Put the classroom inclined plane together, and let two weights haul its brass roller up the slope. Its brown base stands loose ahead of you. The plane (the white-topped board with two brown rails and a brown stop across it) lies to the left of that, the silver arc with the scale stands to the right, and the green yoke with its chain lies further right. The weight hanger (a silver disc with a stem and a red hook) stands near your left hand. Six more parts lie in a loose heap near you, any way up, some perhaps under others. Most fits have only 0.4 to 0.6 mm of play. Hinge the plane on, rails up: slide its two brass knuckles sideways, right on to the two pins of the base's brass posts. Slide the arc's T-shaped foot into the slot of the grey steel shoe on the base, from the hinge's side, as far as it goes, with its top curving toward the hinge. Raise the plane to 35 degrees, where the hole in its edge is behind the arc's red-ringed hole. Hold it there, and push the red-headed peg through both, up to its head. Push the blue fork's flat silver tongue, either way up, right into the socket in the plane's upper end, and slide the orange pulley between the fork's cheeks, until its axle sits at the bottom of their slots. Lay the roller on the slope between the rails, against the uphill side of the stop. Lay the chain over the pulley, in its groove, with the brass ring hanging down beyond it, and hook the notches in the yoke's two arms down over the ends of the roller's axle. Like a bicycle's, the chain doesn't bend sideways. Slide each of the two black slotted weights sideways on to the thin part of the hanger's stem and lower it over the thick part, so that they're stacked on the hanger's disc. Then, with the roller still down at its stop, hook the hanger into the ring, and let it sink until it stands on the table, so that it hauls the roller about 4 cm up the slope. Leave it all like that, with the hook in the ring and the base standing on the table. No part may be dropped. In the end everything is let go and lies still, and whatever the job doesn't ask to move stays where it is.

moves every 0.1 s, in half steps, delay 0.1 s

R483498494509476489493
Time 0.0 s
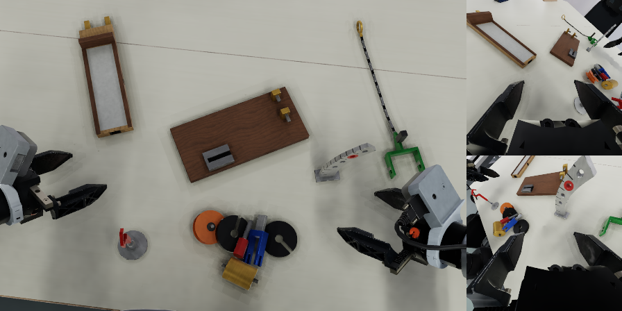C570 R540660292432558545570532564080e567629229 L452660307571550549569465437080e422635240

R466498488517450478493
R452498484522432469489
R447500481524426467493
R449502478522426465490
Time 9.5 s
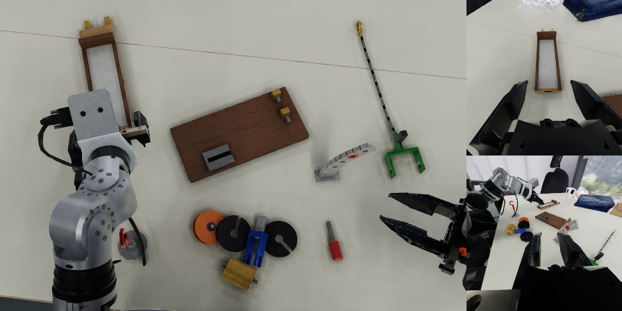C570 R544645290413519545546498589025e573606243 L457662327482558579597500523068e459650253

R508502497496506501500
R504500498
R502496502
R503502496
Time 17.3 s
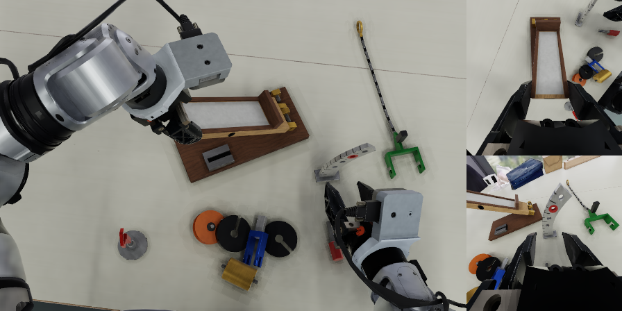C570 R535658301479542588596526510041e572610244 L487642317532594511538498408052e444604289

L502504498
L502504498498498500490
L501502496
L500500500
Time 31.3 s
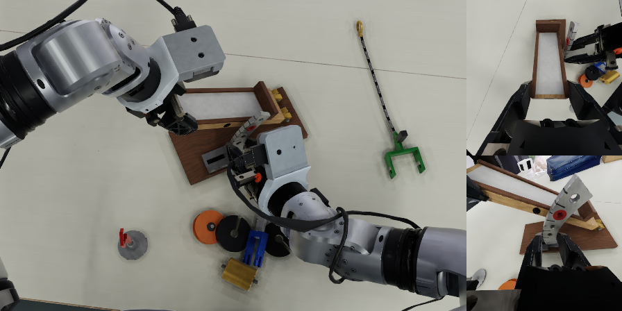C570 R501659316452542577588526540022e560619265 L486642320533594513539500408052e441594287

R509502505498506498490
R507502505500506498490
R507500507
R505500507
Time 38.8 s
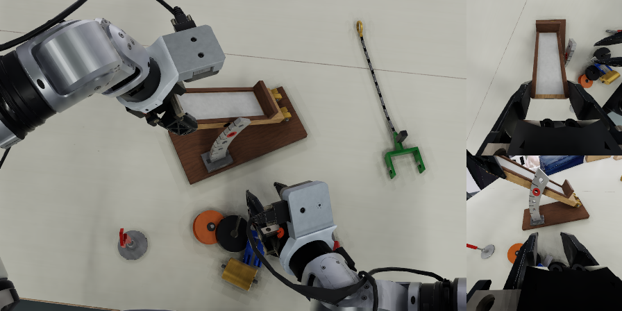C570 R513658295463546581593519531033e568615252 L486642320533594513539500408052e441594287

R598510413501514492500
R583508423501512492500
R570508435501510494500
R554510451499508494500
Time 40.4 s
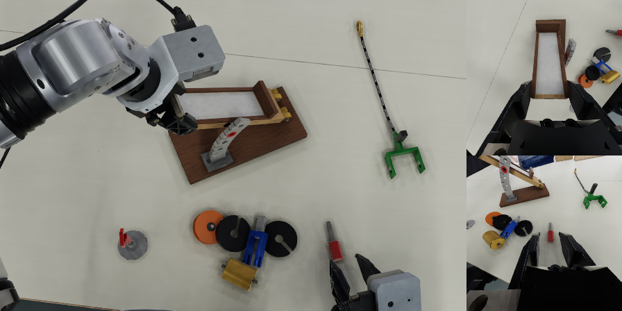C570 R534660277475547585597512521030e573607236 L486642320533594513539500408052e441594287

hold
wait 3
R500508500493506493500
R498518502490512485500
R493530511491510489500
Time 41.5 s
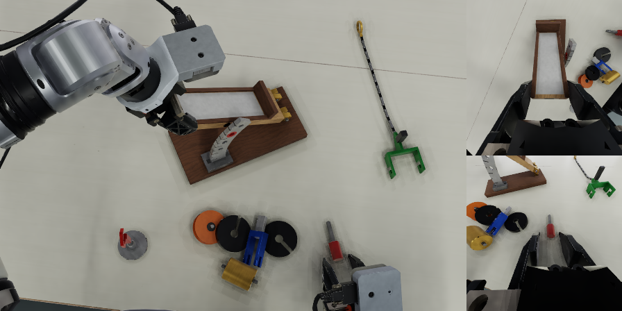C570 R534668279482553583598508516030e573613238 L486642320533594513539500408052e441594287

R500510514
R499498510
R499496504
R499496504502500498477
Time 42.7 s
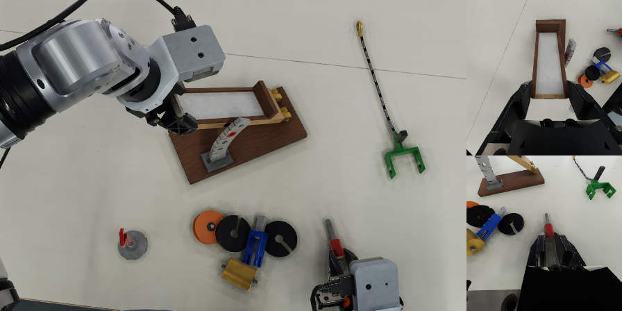C570 R535667281484552584599506515014e572614239 L486642320533594513539500408052e441594287

R489476495
R489500495497498504490
R496502497
R498502496
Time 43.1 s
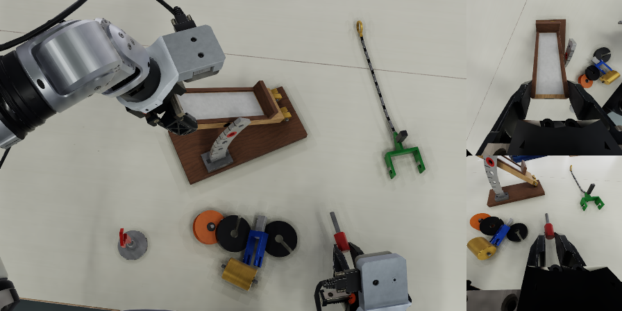C570 R534661282484552584599506515014e573608238 L486642320533594513539500408052e441594287

hold
hold
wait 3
R467486522497494521490
R433472543495490539490
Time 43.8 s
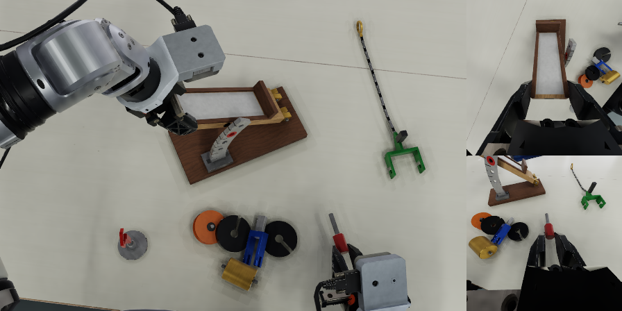C570 R533661282481553583598510516014e573608240 L486642320533594513539500408052e441594287

R409464558492486551490
R403464559491486554490
R405462561491488554490
R407460560491488554490
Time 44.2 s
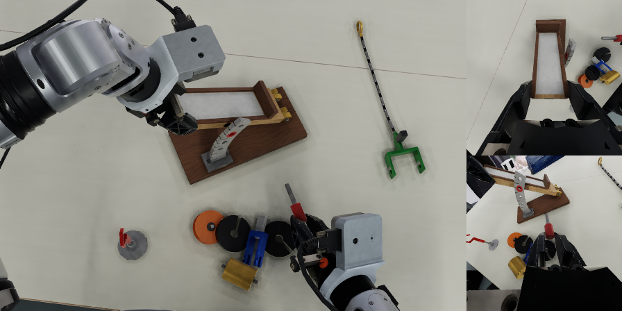C570 R518656291461548579590537522014e572610245 L486642320533594513539500408052e441594287

R430468553493492539490
R458480550497496523490
R477486537500498512490
R482486531503498508490
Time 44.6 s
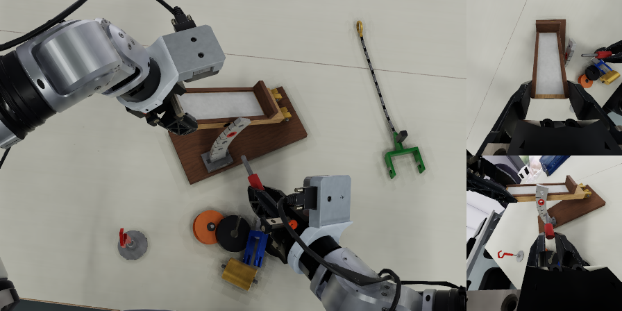C570 R506652298447542574578557524014e569614253 L486642320533594513539500408052e441594287

R489486524505500505490
R490486519504500503490e498508500
R496488515
R496486513506500501490
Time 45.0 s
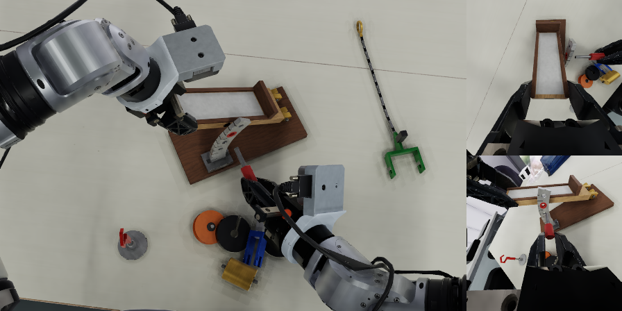C570 R504652300446541573577560523014e568615255 L486642320533594513539500408052e441594287

R498486512508500501490
R499488510506500499490
R499488510506500499490
R499490508
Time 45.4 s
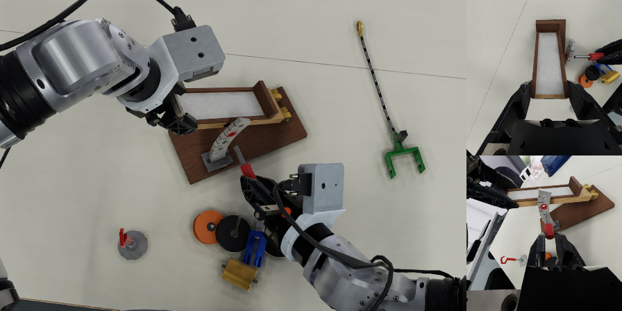C570 R504651301446541573576560524014e568616255 L486642320533594513539500408052e441594287

R499494506
R499496504
hold
hold
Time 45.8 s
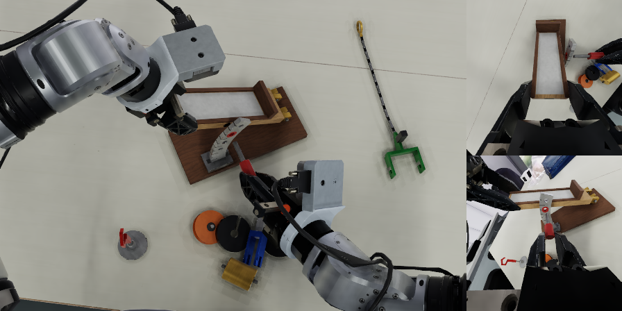C570 R504650302446540574576560524014e568615255 L486642320533594513539500408052e441594287

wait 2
R498500502501498504490
R499498506501498506490
R497498508499498508490
R497500508497500508490
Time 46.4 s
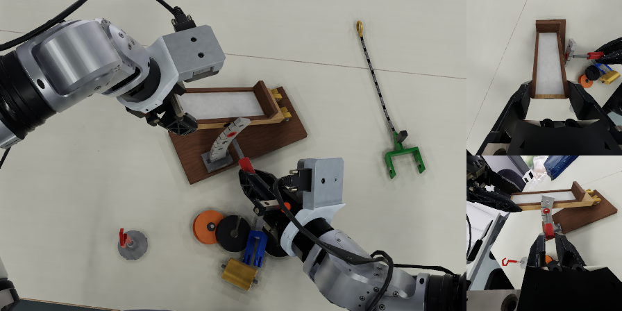C570 R504650303444538574575561526014e568615255 L486642320533594513539500408052e441594287

R499500506499500506490
hold
R501500504503502492490
R501502504506502483490
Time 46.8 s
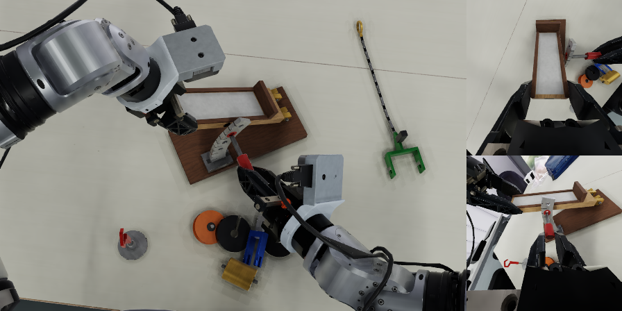C570 R503650304443537574574562526014e567616255 L486642320533594513539500408052e441594287

R498500502506500485490
R498502498503498492490
R498502498495498507490
R496502499490498519490
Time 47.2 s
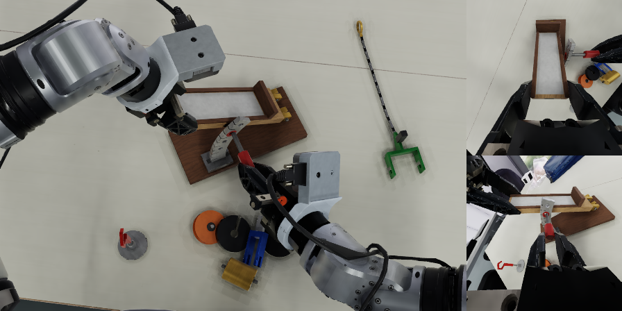C570 R503650305446538575578557527014e567616256 L486642320533594513539500408052e441594287

R498502502492500517490e502512488
R503502506495504509490e503512490
R501498508503502492490
R497498508508500481490
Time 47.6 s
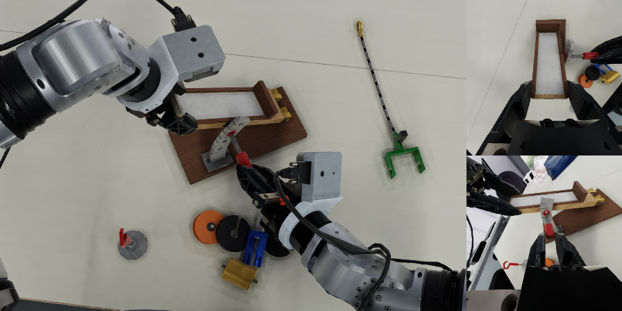C570 R503650305443537574574563525014e567617255 L486642320533594513539500408052e441594287

R497500506505500489490
R500500500500500500490
R500500500500500500490
hold
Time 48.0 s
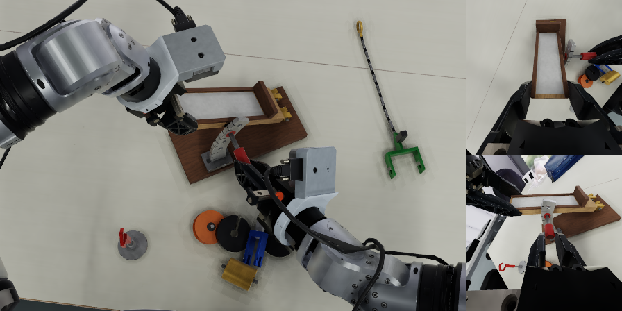C570 R502650306445538574577558527014e567617256 L486642320533594514539500408052e441594287

hold
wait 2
R498500502500500502490 L500498502
R497500504499500504490
R495500507499500506490 L500498502498500502490
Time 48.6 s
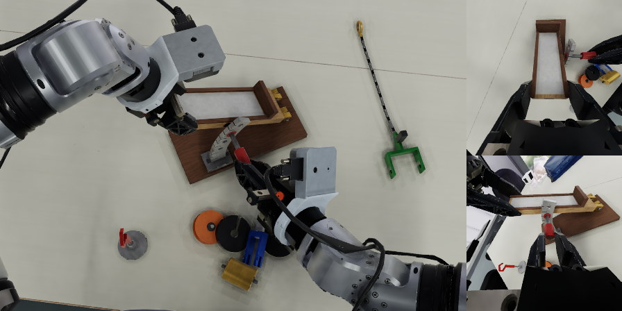C570 R502650306445538574577558527014e567617256 L486642320533594513539500408052e441594287

R497500508497502508490
R497500508499500506490
R497500508
R499500506503500492490 L498502500502500498490
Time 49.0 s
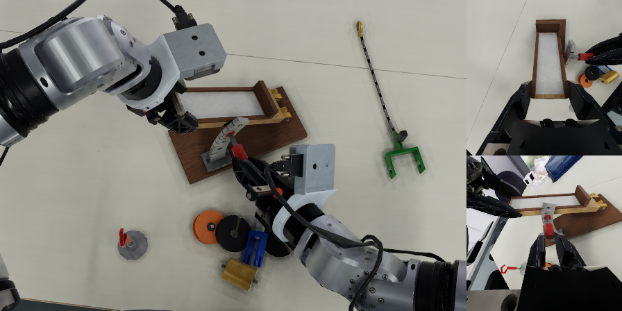C570 R502650307444537574575561527014e566618257 L486642320532594513539499408052e442593287

R499502506508502483490 L498504498
R501502504506500485490e496508501
R498500500503500492490
R498498502497500506490 L500500500
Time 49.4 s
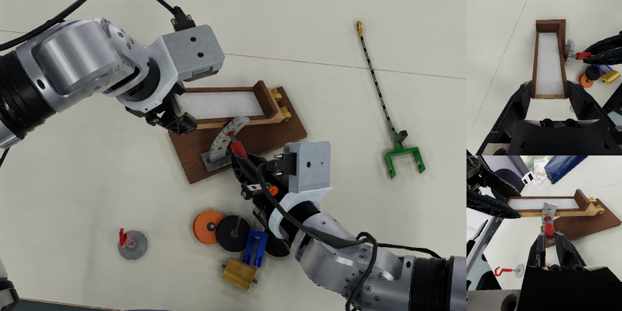C570 R501650308447538576579555528014e565618258 L486642320533594513538500408052e441594287

R498500502492500517490 L500498500498500500490
R496500502492500517490
R499500504497500508490
R497500506503500494490
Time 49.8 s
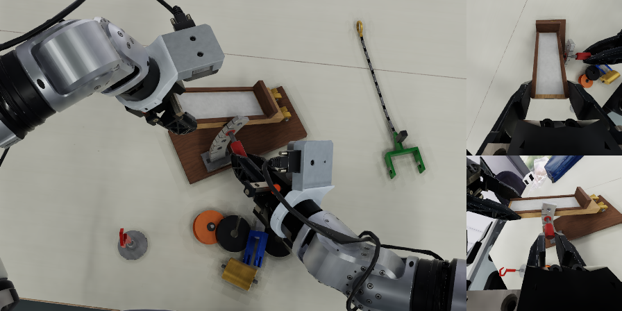C570 R501650308445537575575560526014e566619257 L486642320533594513539500408052e441594287

R500500500500500500490 L500500500
hold
hold
hold
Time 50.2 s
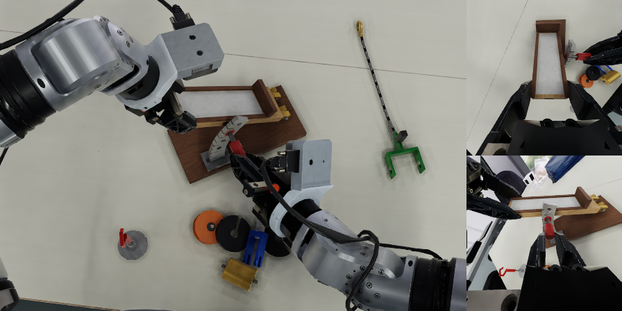C570 R501650308444537575576560527014e566619257 L486642320533594513539500408052e441594287

hold
R500500502
R500500502497500504490 L502498500
R501498504497498504490 L500500500
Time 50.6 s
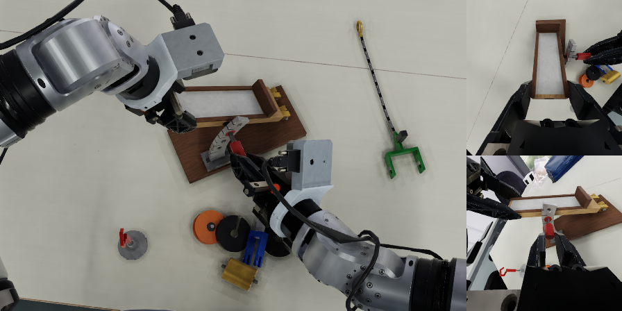C570 R501650308444537574575561526014e566619257 L486642320532594513539500408052e441594287

R501498504497498506490 L500502498
R501500504
R499500506
R499500506505500491490
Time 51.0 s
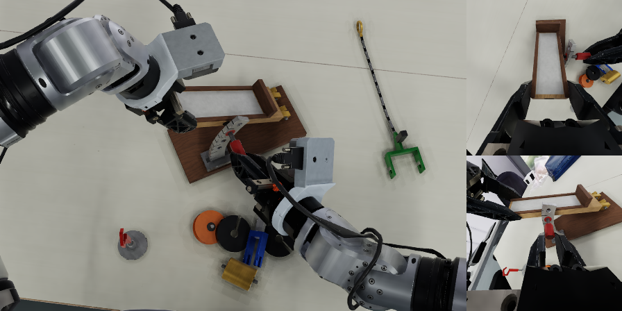C570 R501650308443537573573564526014e566619257 L486642320532594513539500408052e442593287

R497500508508500481490 L500500500
R497500508508500483490e494510503
R497500510505500489490e496514501
R495498511499500506490
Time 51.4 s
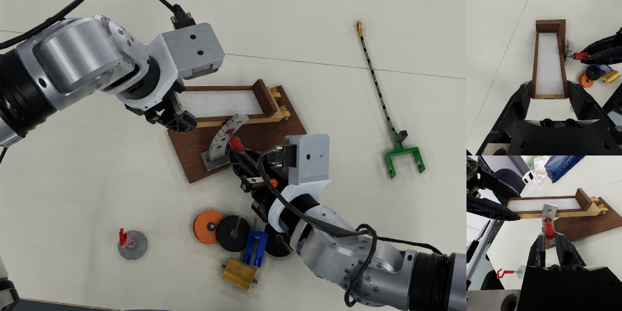C570 R501650309445538574577558527014e565619258 L486642320532594513539500408052e442593287

R494498513494498515490
R495498511494500515490
R495498509497500508490
R497500508503500494490
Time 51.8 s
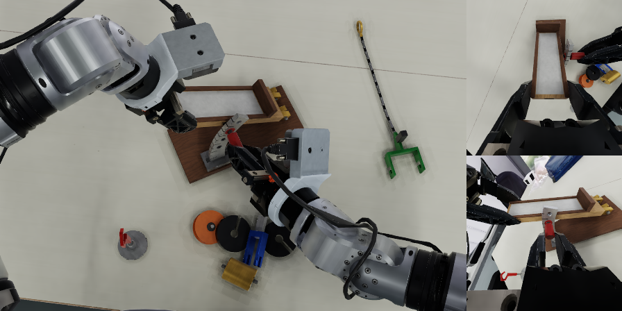C570 R500650311443537573573563526014e565621257 L486642320532594513539500408052e442593287

R497500508508500483490
R499500504506500487490e496512499
R500500500500500500490e499514490
hold
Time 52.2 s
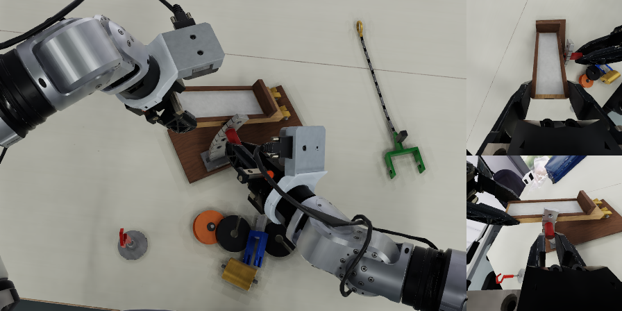C570 R500650312445538574576559527014e564621258 L486642320532594513539500408052e442593287

hold
hold
hold
hold
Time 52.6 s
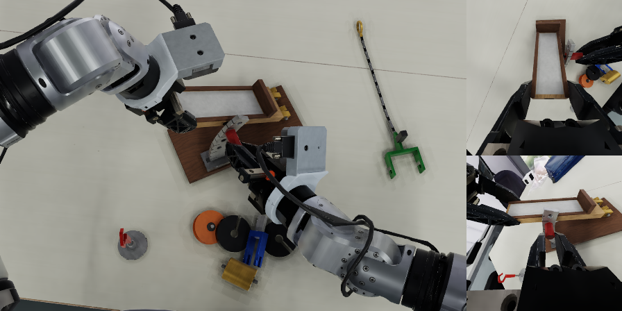C570 R500650312444538574575560526014e564622257 L486642320532594513539500408052e442593287

R500500500500500500514 L500500500500500500515
R502500500500502500512 L500500500500500500515
R502500500500502500509 L500500500500500500511
hold
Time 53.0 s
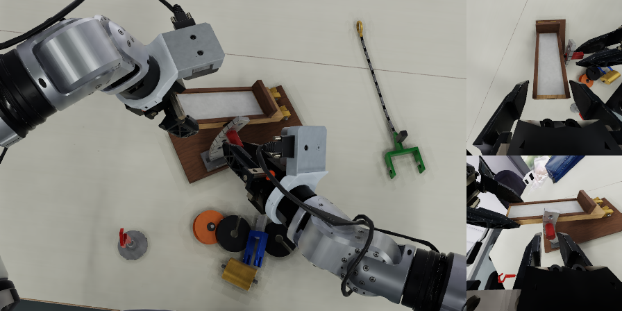C570 R500650312444538574575560526024e565622256 L486642320532594513539500408065e441593287

R519492475 L493470493500504500500
R536484449502498500500 L486438486500508500500
R567480437519482492500 L505444459504532498494
R581476441534468485500 L530470434505556495494
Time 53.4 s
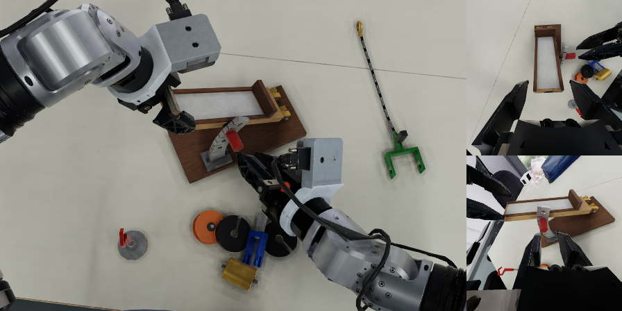C570 R506649307445538574576559526024e568618251 L486635318535593512535499406065e440590286

R596482449548456478500 L549508409507572493490
R599486451552448477500 L554524400511574491493
R609492456553448473500 L545552395509562491493
R615494457555450471500 L537568398509552491500
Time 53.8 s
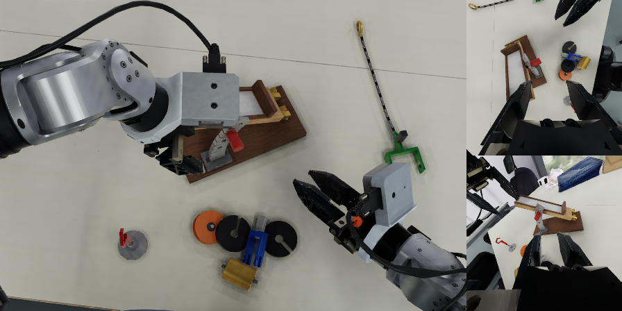C570 R523645298431526567571539558024e573606239 L493637303541591499496501400054e437591284

R606496462549458474500 L531578399507544491494
R596500465541464477500 L529580399507542491500
R571500475528476482500 L523572410505536493495
R559500486521486487500 L519562427507530495500e518556512
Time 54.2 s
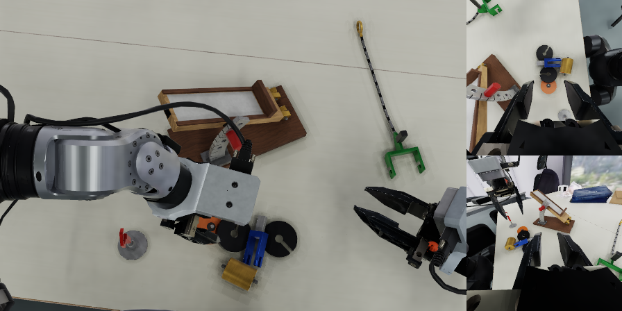C570 R538644292417518552555510583024e573606237 L498650285545589490470505405047e437599285

R539500493513494490500e499516492 L511546448506522497500e515546508
R530502496507498495500e499516492 L508534465506516499500
R520498501505500495500 L504518485506508499500
R513498504 L500516486502506502500
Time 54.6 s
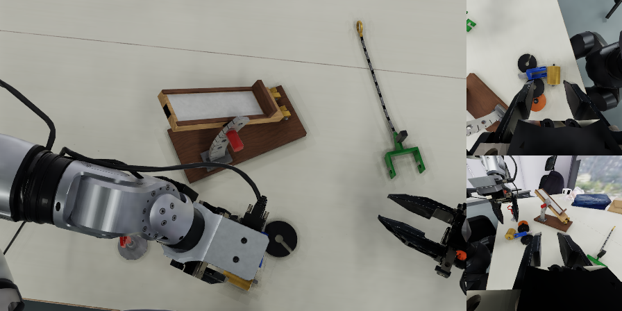C570 R544644290414516548549501587024e573609237 L501658276546588487458508410045e440606287

R510502503 L497512492
R510504501 L495508495
R510504501 L496506497
R510504501 L496504497
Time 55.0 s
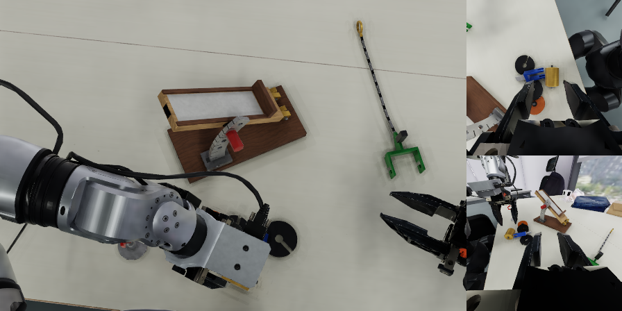C570 R544644290414517548549500587024e573609237 L502658275545588487457509410045e440607287

R506502501 L496504497
R506502501 L496506497
R504502499 L496504499
hold
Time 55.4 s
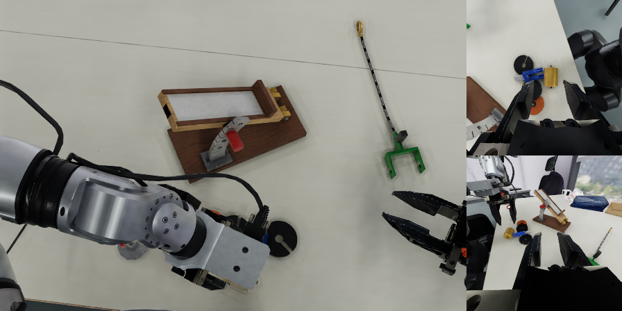C570 R545644290414517549550500587024e573609237 L501659275545588486457508410045e440607287

hold
hold
hold
L505524495
L509548491500498498500
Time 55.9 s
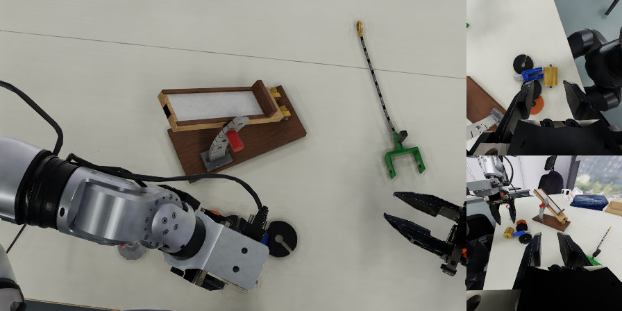C570 R545644290415517549550500587024e573609237 L501660275545588486456508410045e440608287

L511554493
L512546500
L510526501
L506514501
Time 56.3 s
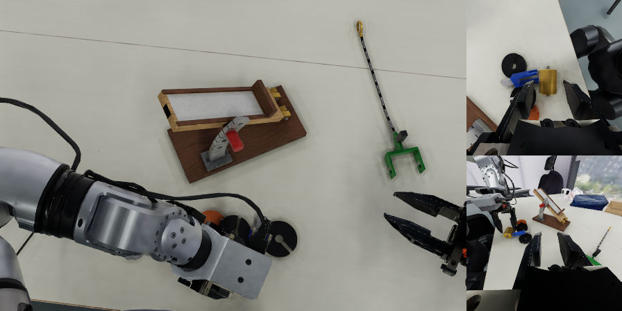C570 R545644290415518549550500587024e573609237 L502668273545588486457508410045e442613287

L502504502
L502500500
L502498500500500498475
L502498500500500500475
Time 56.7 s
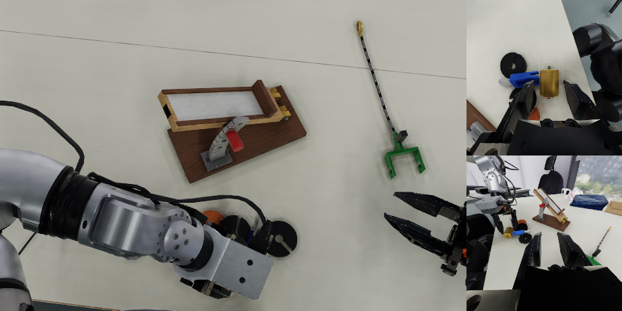C570 R545644290415518549550500587024e573609237 L503669274545588487457509410040e442614287

L502498500500500500486
L502498500500500500491
L500498500500500500491
L500498500500500500491
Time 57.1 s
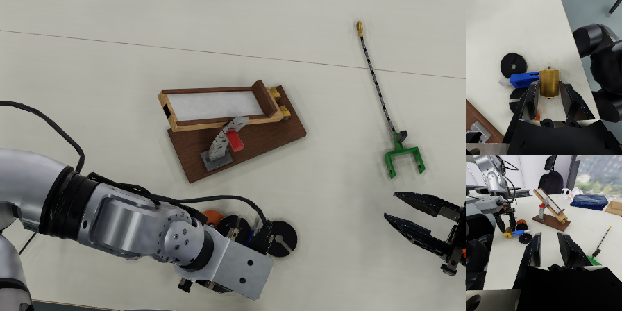C570 R545644290415518549550500587024e573609237 L503669273545588487457509410030e442614287

L500464500
L500430500
L503438496
L503468492
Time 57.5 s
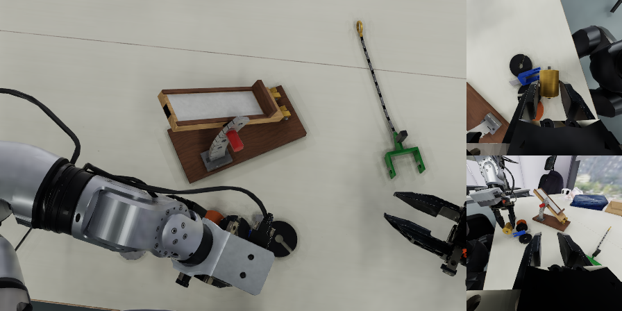C570 R545644290415518549550500587024e573609237 L503662275545589489458510410030e442611287

L501494494
L502496498
L502496500
L502496500
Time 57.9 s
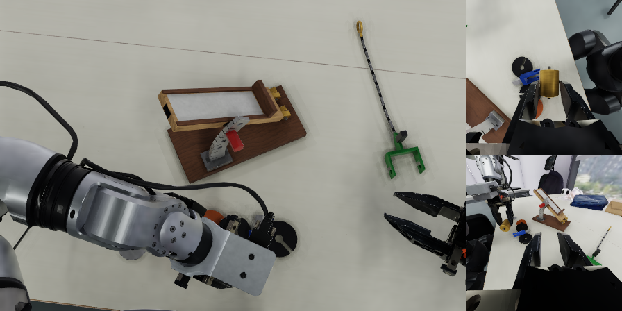C570 R545644290415518549550500587024e573609237 L503660274545589488458509410030e442609288

L502496500
hold
hold
hold
hold
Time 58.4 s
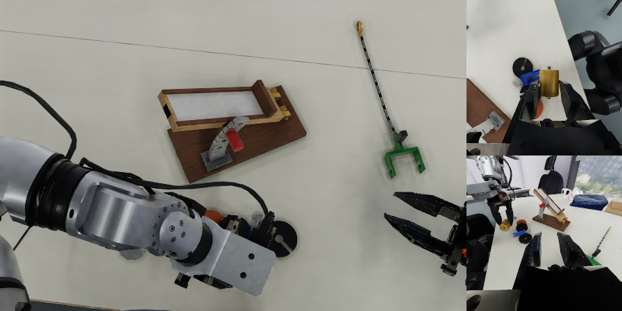C570 R545644290415518549550500587024e573609237 L503660274545588488458509410030e442609287

L515490526508482481490
L529478555516462464490
L540468576520448451490
L544462579524446449490
L544462579524444449490
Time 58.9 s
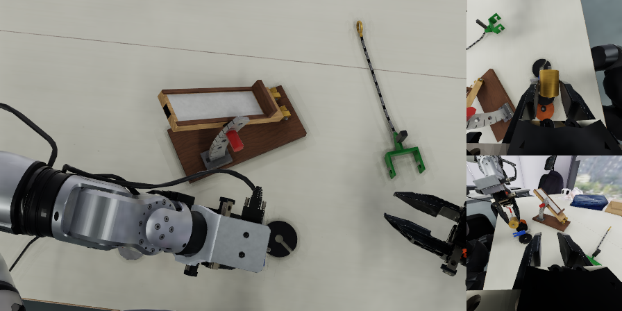C570 R545644290415518549550500587024e573609237 L507657282562578506481523404030e437613284

L543462581522444449490
L537462582518440449490
L531462587516436454490
L525466582507432457490
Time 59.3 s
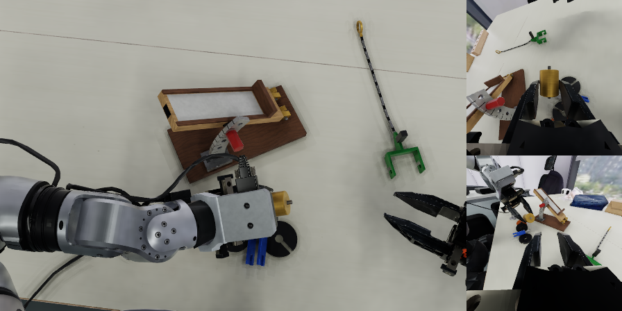C570 R545644290415518549550500587024e573609237 L514653295574557537522531408030e437622281

L518470576499430462490
L507478572489428465490
L502482566484428468490e561558476
L500486563482428468490e569554473
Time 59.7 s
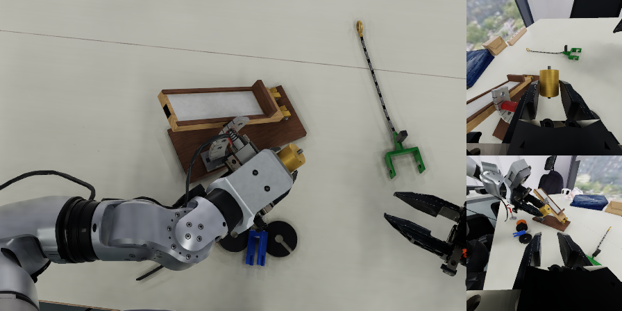C570 R545644290415518549550500587024e573609237 L518648308561541568568517428030e447633277

L500486563482428470490
L494490561479428477490
L493492555475430477490
L488500548466432486490
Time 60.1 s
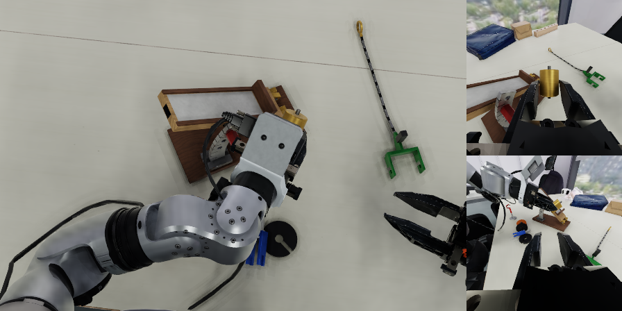C570 R545644290415518549550500587024e573609237 L518646317538542582591499458030e459639274

L486500544461434491490
L483508537454440502490
L478514529446444507490e585456505
L477518521443450511490e607446482
